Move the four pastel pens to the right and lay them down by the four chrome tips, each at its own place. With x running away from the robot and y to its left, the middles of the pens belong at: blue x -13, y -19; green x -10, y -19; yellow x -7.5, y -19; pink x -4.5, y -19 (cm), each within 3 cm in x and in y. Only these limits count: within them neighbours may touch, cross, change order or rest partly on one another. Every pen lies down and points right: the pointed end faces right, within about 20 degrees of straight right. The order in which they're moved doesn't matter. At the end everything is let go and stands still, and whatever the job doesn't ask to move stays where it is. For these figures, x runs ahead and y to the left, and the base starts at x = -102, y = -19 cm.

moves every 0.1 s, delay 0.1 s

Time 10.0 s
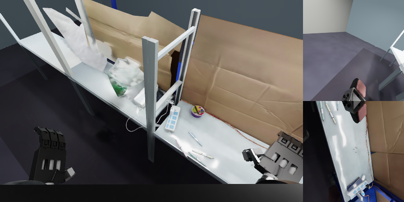C551 R622661306498539592597524492117e615645194 L381676298498583556578536449122e356641196 E500550

B521509517
B521509516
B520509516
B520509516
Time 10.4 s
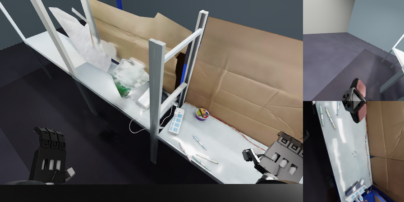C550 R620663308500539592597524490117e610647196 L379678305499583556577536448122e352643202 E500550

B520509516
B521509516
B521509516
B521509516
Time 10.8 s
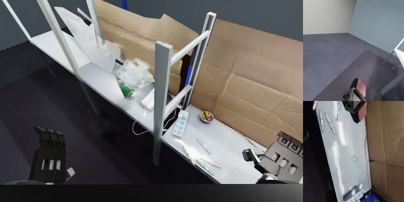C551 R619659303500539592597524490117e609643191 L377674299499583556577536448122e351640197 E500550

B516507513
B512505509
B507502506
hold
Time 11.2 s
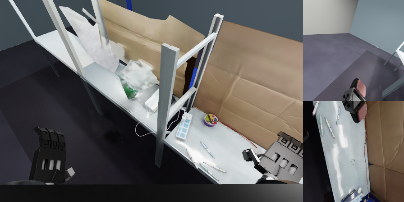C550 R618661306499539592597524491117e609645194 L376675300499583556578536448122e351641198 E500550

hold
hold
hold
hold
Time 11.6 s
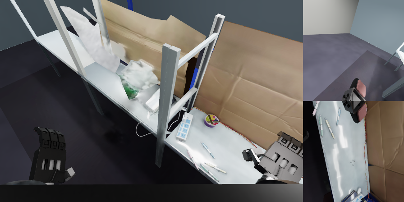C550 R621661305501539592597524489117e609646194 L379676306500583556577536447122e351642204 E500550

hold
R500507500e500507500 L500507500e500507500
R500514500e500514500 L500514500e500514500
R500518500e500518500 L500518500e500518500
R500517500e500518500 L500517500e500517500
R500511500e500512500 L500511500e500511500
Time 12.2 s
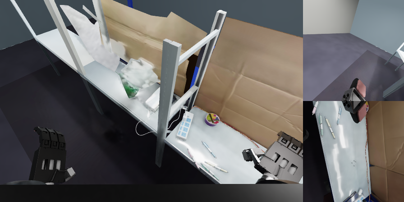C551 R625662305500539592597524490117e616646193 L384677302499583556577536448122e357642199 E500550

R500506500e500506500 L500506500e500505500
R500503500e500504500 L500503500e500503499
R500503500e499505500 L500503499e500504499
R500503501e499505500 L500503499e499505499
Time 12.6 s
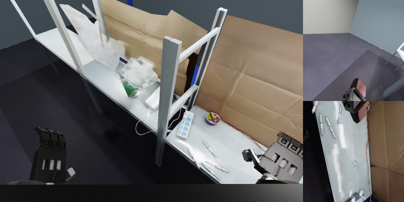C551 R624663299500539592597524490117e614646187 L383678296500583556577536447122e356643194 E500550

R500504501e499504500 L500504500e500504500
R500502500e500503500 L500503500e500503500
R500502500e500504500 L500502500e500504500
R499503500e499505500 L500502500e500505499
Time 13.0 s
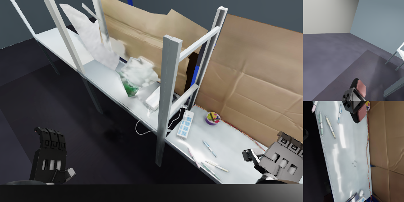C551 R624663299500539592597524490117e614646187 L383678296500583556577536447122e356643194 E500550

R499503500e499506500 L500503500e500506499
R500504500e500505500 L499504500e500504500
R500503500e500503500 L499503500e500503500
R500503500e499504500 L500503500e500504500
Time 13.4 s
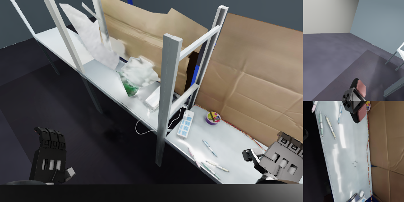C551 R621664304499539592597524491117e612648192 L380679299499583556578536448122e354644197 E500550

R500503500e499505500 L500503500e500505499
R500503500e499506500 L500503500e500506499
R500503501e500505500 L500504499e500505500
Re500503500 Le500502500
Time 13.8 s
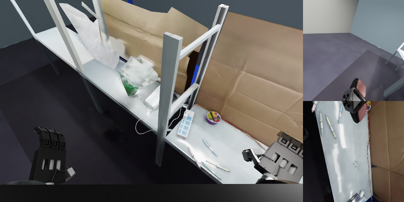C551 R621664304499539592597524491117e612648192 L380679299499583556578536448122e354644197 E500550

Re500502500 Le500502499
Re500502500 Le500502499
Re500502500 Le500502500
Re499502500 Le500502500
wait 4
R499502500e500500500
R497504503498498499500e499500499
R495507506496496498500e497500499
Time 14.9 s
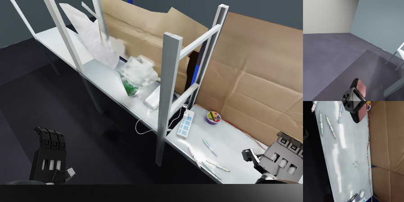C551 R621665304499539592597523491117e612648192 L380679299499583556578536448122e354644197 E500550

R493510509496494498500e496499499
R491513511495493498500e495499498
R489517512493492498500e494499499
R486520514492490497500e493499499
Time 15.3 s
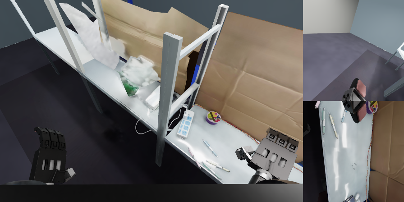C551 R617669309491547588598519500117e610647191 L380679299499583556578536448122e354644197 E500550

R484522514492488497500e492498498
R482525514492487498500e492498498
R481527514492487497500e490498499
R479527513492486498500e489498499
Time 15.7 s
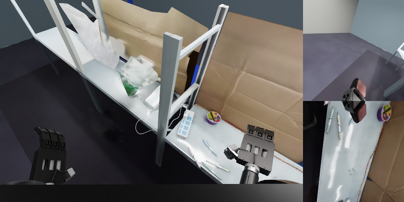C551 R609680315477558578597515517117e607647191 L380679299499583556578536448122e354644197 E500550

R477528511492485499500e490497498
R476528510493485499500e489497498
R475527509495485500500e489497499
R474525507496485501500e489497498
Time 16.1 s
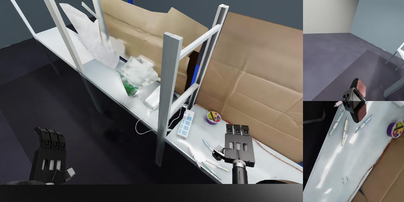C551 R598692321461567564591516538117e602645190 L380679299499583556578536448122e354644197 E500550

R474523505497485501500e489497498
R474519504499486502500e489497498
R475516503501487502500e489497499
R476512502502487503500e490497499
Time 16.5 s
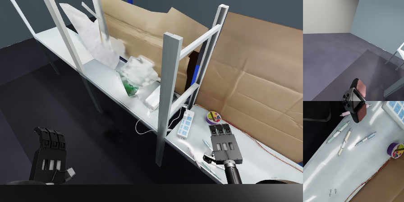C551 R586700323447567551579519558117e597644189 L380679299499583556578536448122e354644197 E500550

R478508501503488503500e491497499
R481505501504490503500e487496499
R484502500505492504500e490497499
R486498500506493503500e492497499
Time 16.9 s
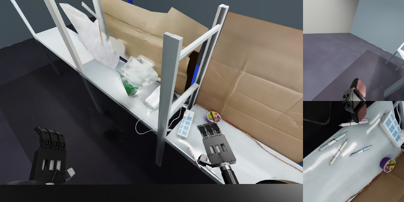C551 R576703324435562544566518573117e593642189 L380679299499583556578536448122e354644197 E500550

R489496499506494503500e492497499
R491495499507495503500e493497499
R493494499506496502500e494498500
R495494499505497502500e495498500
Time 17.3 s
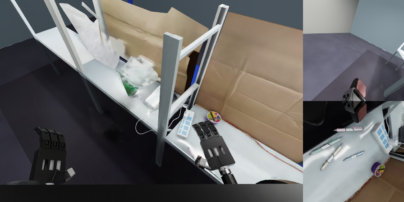C551 R571700323428554544558512580117e590641188 L380679299499583556578536448122e354644197 E500550

R497493499506498502500e495498500
R499495499505499501500e496499500
R500497499e498499500
R499498500501500501500e499500500
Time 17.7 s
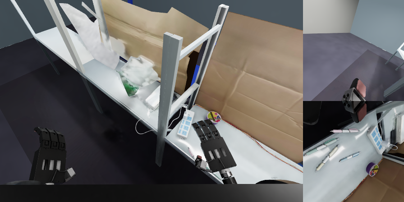C551 R569698323426550545556507583117e588640188 L380679299499583556578536448122e354644197 E500550

Re500500500
hold
hold
hold
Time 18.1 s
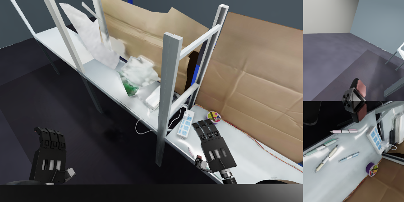C551 R569697323426549546556507583117e587639189 L380679299499583556578536448122e354644197 E500550

hold
R500509501500504499460
R500518501500509498460
R498531502499517499460
R497540504499522499460e455493534
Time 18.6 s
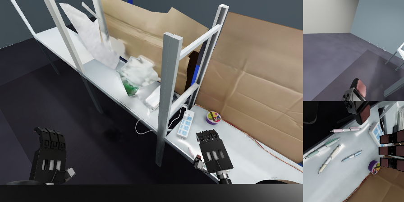C551 R570705324436552556568504574031e577638195 L380679299499583556578536448122e354644197 E500550

R495543504498523500500e468500542
R496543504498523500495
R496532504499517500495
R496522504499512501500
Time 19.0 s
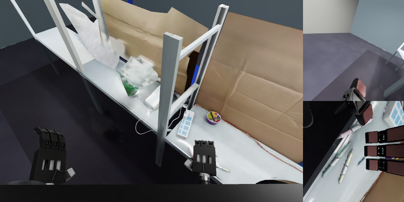C551 R570721325456555571586503551033e565637210 L380679299499583556578536448122e354644197 E500550

R498511503500506501500e506509515
R498502501e506505500
R500500500
hold
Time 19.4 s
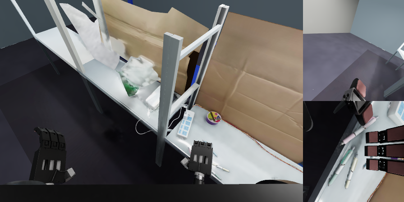C551 R569725325462554575590504544033e566640218 L380679299499583556578536448122e354644197 E500550

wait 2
R501505501
R503509502
R503512502
R502513501
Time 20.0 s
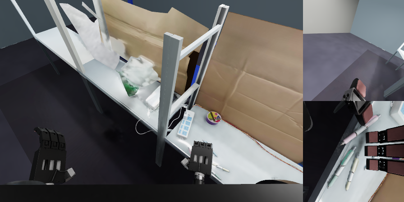C551 R569727326461554575590504544033e568642220 L380679299499583556578536448122e354644197 E500550

R501511501e515510507
R500509500e514509506
R499507501
R500506501
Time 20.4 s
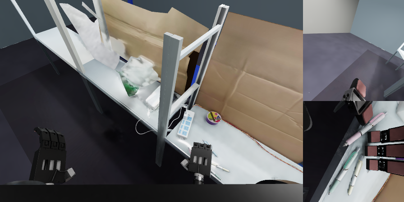C551 R570732326462554575590503544033e573645224 L380679299499583556578536448122e354644197 E500550

R500503500500499500483
R500501500499499500483
hold
hold
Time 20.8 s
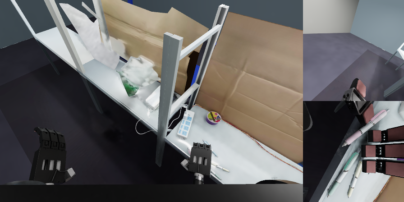C551 R570733326461555574590504544017e574646224 L380679299499583556578536448122e354644197 E500550

hold
hold
R500498500
R500496500
R501491501
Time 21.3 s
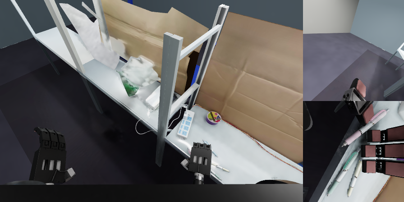C551 R570732326461555574590504544016e574645223 L380679299499583556578536448122e354644197 E500550

R502486503
R503484504e497497484
R504485504e501499485
R501491503
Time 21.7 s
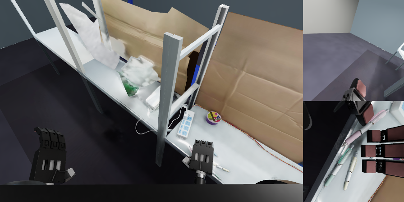C551 R571726328461555574590504544017e571643217 L380679299499583556578536448122e354644197 E500550

hold
hold
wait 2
R504499498
R509498495500499500500
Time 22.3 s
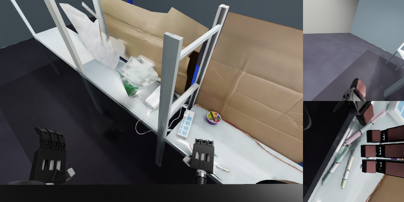C551 R572725328461555574590504544017e572643215 L380679299499583556578536448122e354644197 E500550

R518498491500497500500
R526497488500496500500
R534496483500496499500e529505469
R540497480500496499500e537505467
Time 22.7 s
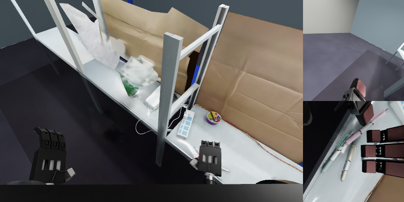C551 R581723324457555572588505548017e577643206 L380679299499583556578536448122e354644197 E500550

R545499477500494499500
R551501475500494499500
R555501474500494499500
R558501472500493498500
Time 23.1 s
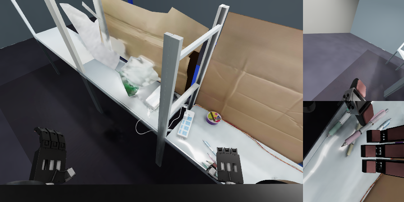C551 R604722313450554568582505556017e599644192 L380679299499583556578536448122e354644197 E500550

R560501471500492498500
R561500470500493499500
R561500470500493499500
R561501471499493499500
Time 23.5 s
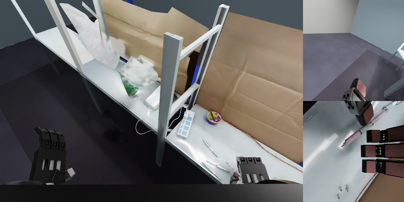C551 R627722302444554563576504564017e620641184 L380679299499583556578536448122e354644197 E500550

R560501473499493499500
R557501473500493499500e540490502
R554502475500494498500e534492505
R550501478500495498500
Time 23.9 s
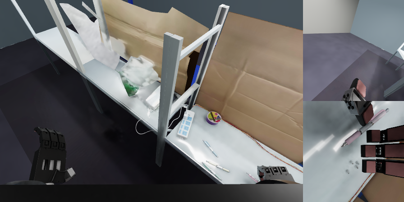C551 R652722290438554557569504572016e640636183 L380679299499583556578536448122e354644197 E500550

R543501481500496499500
R538502483500496499500
R529505487502497499500
R523508491504498499500
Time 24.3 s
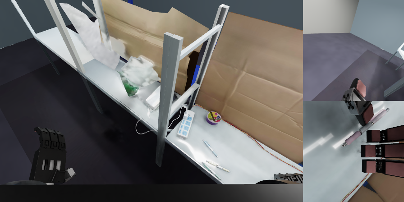C551 R669723282435554553564502577016e652635190 L380679299499583556578536448122e354644197 E500550

R513509497505499500500
R506510501506500499500
R503510501506500499500
R502509503505501500500
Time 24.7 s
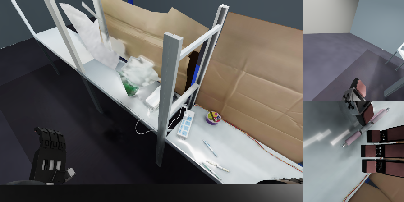C551 R673727279434551556562495578017e656641206 L380679299499583556578536448122e354644197 E500550

R502506505504501500500
R498507501
R498505500
R498503500
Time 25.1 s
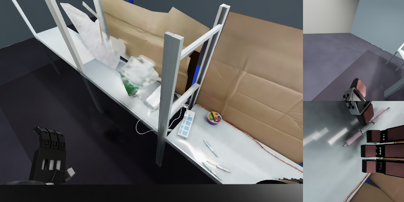C551 R674728280435549559564492577017e654647219 L380679299499583556578536448122e353644197 E500550

R499503499
R499502499e504498501
R499502500e506496503
Re507496504
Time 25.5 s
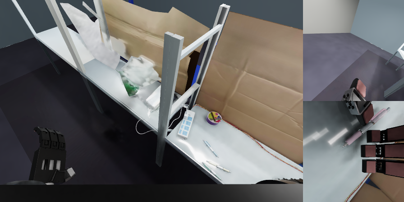C551 R674729280435549558563492577017e652648218 L380679299499583556578536448122e353644197 E500550

Re508495504
Re508495505
Re508495505
R500501499500500500516
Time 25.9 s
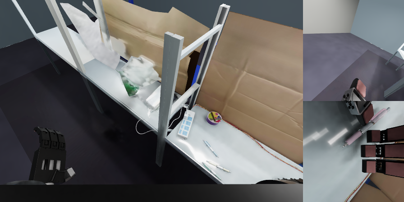C551 R674729280435549558563492577017e652648218 L380679299499583556578536448122e354644197 E500550

R500500499500500500516
R500497500497500500500
R500494501495500500500
R497486502494500501500 L500497500
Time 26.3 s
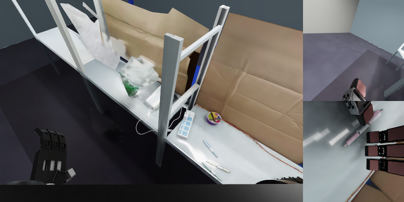C551 R674730280435550557563495577032e651648221 L380681299499583556578536448122e354644197 E500550

R500488503495499500500 L500497501
R493490507495502502500e492494550 Le502491502
R480490509495502501500e487491546 Le502491502
R471487510495501501500 L500497500
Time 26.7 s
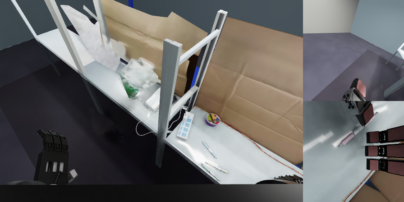C551 R675729281435554553564502577032e651649242 L383683302500583556577536448122e358643200 E500550

R462494516497501501500
R454498518
R446499519500502500500
R441500520
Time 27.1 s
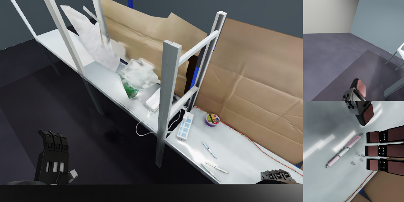C551 R652727285436556552565505576032e633649259 L378684301500583556577536447122e352643200 E500550

R437500521500501501500
R435500521500502501500
R435501521
R437502520500501501500
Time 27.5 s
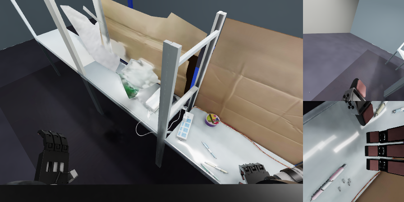C551 R625728294437556554567504574032e614648270 L378684301500583556577536447122e352643200 E500550

R441502519500501501500
R445502518501501501500
R453501515
R460501512500501501500
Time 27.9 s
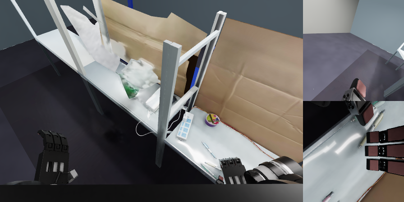C551 R598729303438556555569504572032e596644274 L378684301500583556577536447122e352643200 E500550

R473501508
R482500505
R492500503
R498500501
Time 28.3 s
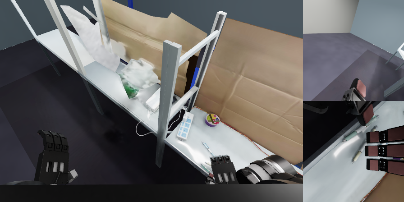C551 R590730305438556556569505572032e590643275 L378684301500583556577536447122e352643200 E500550

hold
hold
hold
R501504500501501498500
R502508501502501496500
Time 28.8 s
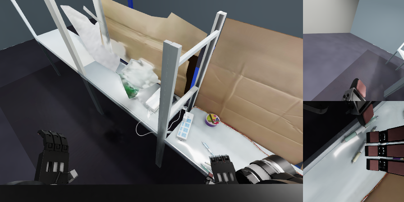C551 R590730306440556557570503571032e589643273 L378684301500583556577536447122e352643200 E500550

R500510500502500497500
R500511500502500497500
R500510500
R499508499
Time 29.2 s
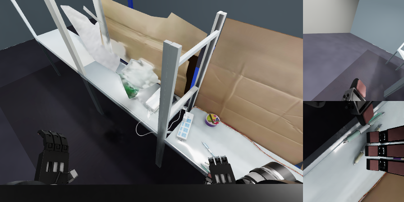C551 R591735306442557558570498571032e589646268 L378684301500583556577536447122e352643200 E500550

R500506499
R500505500
R500502500500500500484
R500500499500500500484
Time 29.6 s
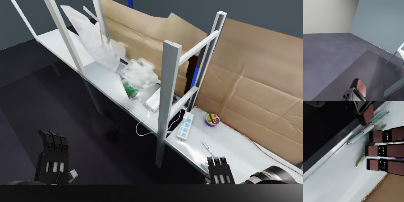C551 R590737306442557558570498571017e590647265 L378684301500583556577536447122e352643200 E500550

Re505500501
Re505500501
hold
hold
